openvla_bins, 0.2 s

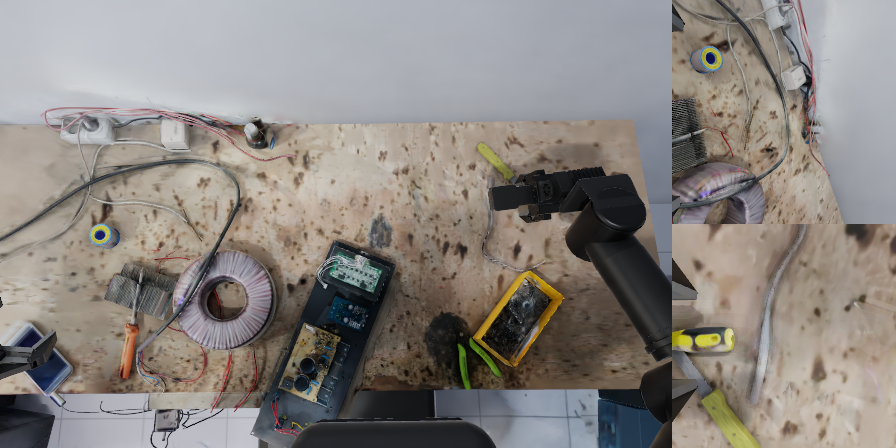R 412 -54 1005, -1 4 100, -12 -99 4, 59. L -496 144 757, 40 -54 74, 87 49 -12, 107. Camera 1026, 0 -24 -97

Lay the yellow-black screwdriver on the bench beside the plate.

128 128 128 128 128 128 144 128 128 128 128 128 128 255
